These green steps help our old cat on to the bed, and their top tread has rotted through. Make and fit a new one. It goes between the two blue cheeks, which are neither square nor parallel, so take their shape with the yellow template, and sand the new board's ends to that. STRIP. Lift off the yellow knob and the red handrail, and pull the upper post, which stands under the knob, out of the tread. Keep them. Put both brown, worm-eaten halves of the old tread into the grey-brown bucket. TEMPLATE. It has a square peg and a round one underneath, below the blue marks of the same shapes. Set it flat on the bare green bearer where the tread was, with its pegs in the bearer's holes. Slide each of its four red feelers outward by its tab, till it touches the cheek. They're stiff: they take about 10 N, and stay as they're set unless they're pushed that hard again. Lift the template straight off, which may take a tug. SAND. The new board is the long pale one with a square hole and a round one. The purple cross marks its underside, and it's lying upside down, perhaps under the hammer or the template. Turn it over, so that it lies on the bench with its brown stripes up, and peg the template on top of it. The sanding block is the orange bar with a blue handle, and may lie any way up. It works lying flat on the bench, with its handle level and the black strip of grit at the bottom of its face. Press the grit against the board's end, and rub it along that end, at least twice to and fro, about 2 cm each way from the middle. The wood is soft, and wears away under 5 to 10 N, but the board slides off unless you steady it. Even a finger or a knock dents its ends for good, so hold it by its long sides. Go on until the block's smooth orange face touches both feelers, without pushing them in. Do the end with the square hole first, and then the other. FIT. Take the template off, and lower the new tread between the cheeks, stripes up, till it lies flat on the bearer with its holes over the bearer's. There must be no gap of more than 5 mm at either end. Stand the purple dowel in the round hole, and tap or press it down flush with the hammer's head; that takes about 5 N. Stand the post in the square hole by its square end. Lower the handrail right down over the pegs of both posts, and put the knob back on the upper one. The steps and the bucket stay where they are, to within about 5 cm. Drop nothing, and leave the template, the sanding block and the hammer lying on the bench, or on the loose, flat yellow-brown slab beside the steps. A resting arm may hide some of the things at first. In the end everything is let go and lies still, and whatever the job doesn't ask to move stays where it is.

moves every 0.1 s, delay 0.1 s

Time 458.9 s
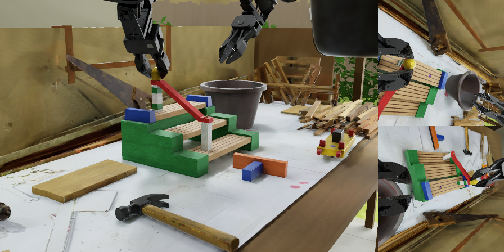C513 R528529588449575457435500576023e641453596 L479534534517571569597500476024e483451414

hold
hold
L500501499499500500523
L500501499499500500523
L500501500500500500519
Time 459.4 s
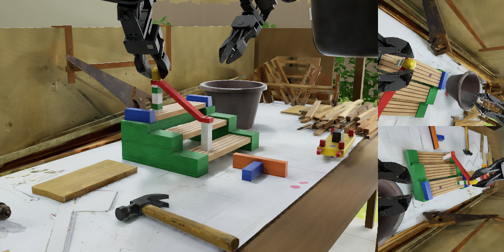C513 R528529588449575457435500576023e641453596 L479535534517571568597500476032e483451414

L500500500500500500508
hold
hold
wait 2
L499491496
L498482492
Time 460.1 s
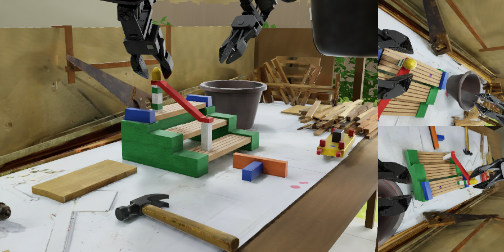C513 R528529588449575457435500576023e641453596 L479535534517571568597500476045e483451413

L496471482
L494465474
L490465464
L489467457
L490476459
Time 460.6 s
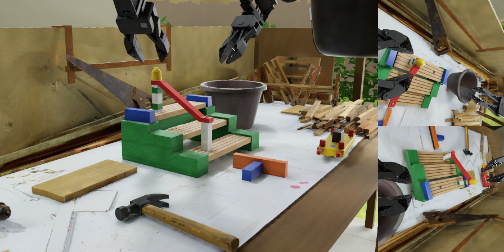C513 R528529588449575457435500576023e641453596 L477521520517572567597499476045e487446401

L492483468
L495489475
L495491479
L497494488
L498500491
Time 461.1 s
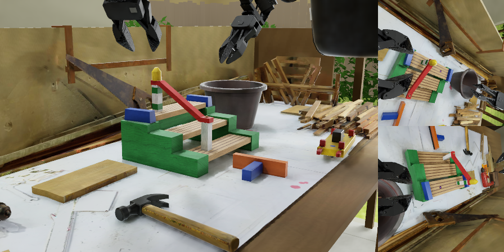C513 R528529588449575457435500576023e641453596 L473515506517572568597500476045e495445387

L499503491
L498504490
L500504492
L500504493
L500503494
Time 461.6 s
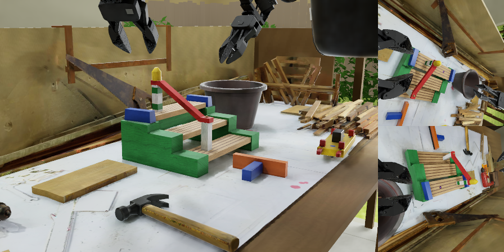C513 R528529588449575457435500576023e641453596 L472516502516571568597500476045e497446384

L500503494
L500503494
L501503495
L501502498
hold
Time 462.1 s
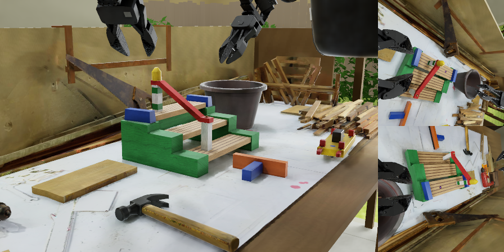C513 R528529588449575457435500576023e641453596 L472517499516571568597500477045e498447382

hold
hold
hold
hold
hold
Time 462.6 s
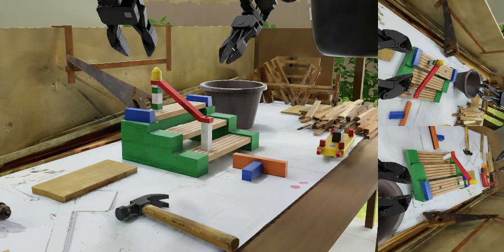C513 R528529588449575457435500576023e641453596 L472517499516571568597500476045e498447382

hold
hold
hold
hold
hold
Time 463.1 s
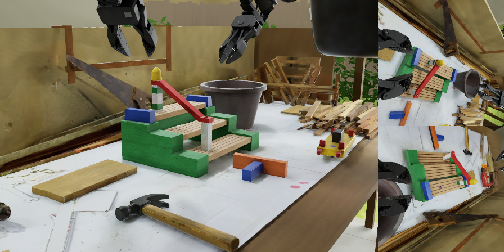C513 R528529588449575457435500576023e641453596 L472517499516571568597500476045e498447382

hold
hold
hold
hold
hold
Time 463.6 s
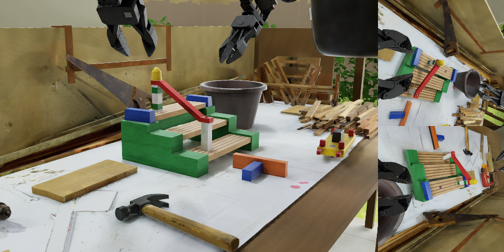C513 R528529588449575457435500576023e641453596 L472517499516571568597500476045e498447382

done
